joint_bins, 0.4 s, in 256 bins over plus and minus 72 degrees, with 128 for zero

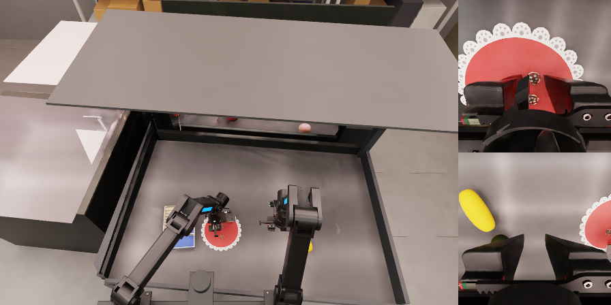R joints -8 125 54 -19 -1 -7, 298 -289 195, -2 0 -100, 1 100 0, 30. L joints -34 177 120 -31 0 52, 382 -12 14, -1 -3 -100, 100 8 -1, 31. Camera -93 -47 1344, 57 -2 -82, -1 -100 2

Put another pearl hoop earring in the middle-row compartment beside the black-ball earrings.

128 128 128 128 128 128 93 128 128 129 128 128 128 34
